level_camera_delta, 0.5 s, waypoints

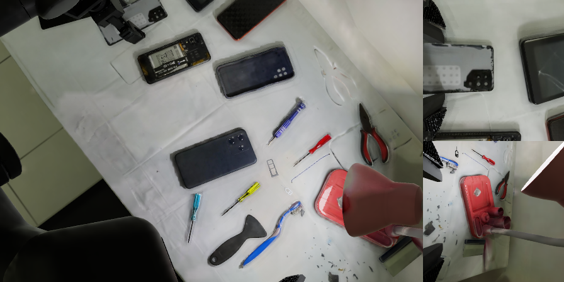R 210 895 -144, 57 54 62, 73 1 -68, 82. L -184 1021 448, 30 94 17, 48 0 -88, 70. Camera 1022, 0 99 15, 100 0 0

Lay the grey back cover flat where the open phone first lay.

L498498499500500500494
